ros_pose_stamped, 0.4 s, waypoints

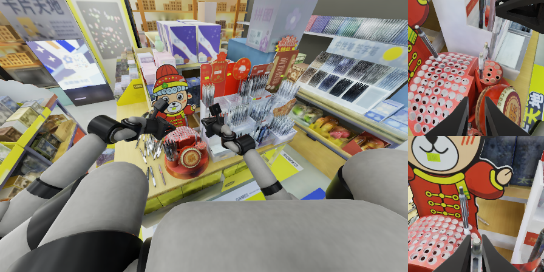R 564 48 282, 76 62 -19, 63 -77 0, 9. L 490 185 303, 57 -60 -56, -73 -68 0, 14. Base. Camera 64 63 676, 71 -3 -71, -2 -100 2
right_pose: {position: {x: 0.5644, y: 0.0484, z: 0.2820}, orientation: {x: -0.726, y: -0.260, z: -0.600, w: 0.214}}
right_gripper: {position: 0.0087}
left_pose: {position: {x: 0.4904, y: 0.1848, z: 0.3032}, orientation: {x: 0.809, y: -0.352, z: 0.433, w: 0.186}}
left_gripper: {position: 0.0136}
base: {forward: 0.0000, left: 0.0000, turn_left: 0.000}

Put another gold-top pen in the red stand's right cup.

right_pose: {position: {x: 0.5644, y: 0.0484, z: 0.2680}, orientation: {x: -0.723, y: -0.265, z: -0.600, w: 0.216}}
right_gripper: {position: 0.0000}
left_pose: {position: {x: 0.4901, y: 0.1847, z: 0.3028}, orientation: {x: 0.811, y: -0.347, z: 0.433, w: 0.184}}
left_gripper: {position: 0.0146}
